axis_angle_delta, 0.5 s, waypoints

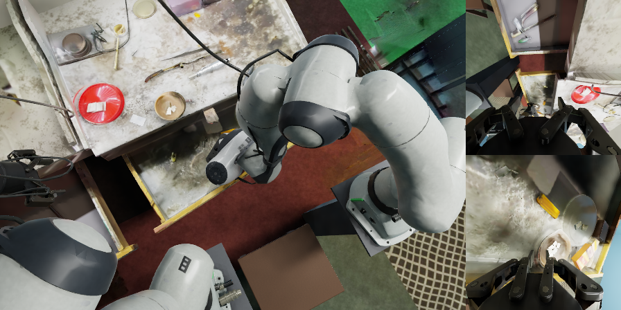R 326 -42 -178, 22 -43 -88, 40 -78 48, 31. L 419 491 168, 1 -41 -91, 100 3 0, 88. Camera 68 143 1021, 23 -11 -97, -44 -90 0

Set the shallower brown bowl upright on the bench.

right position: 0.1 0.1 -0.5; rotation: -0.51 -0.79 -0.35 0.5; gripper: 0.0
left position: 0.0 0.0 0.0; gripper: 8.7
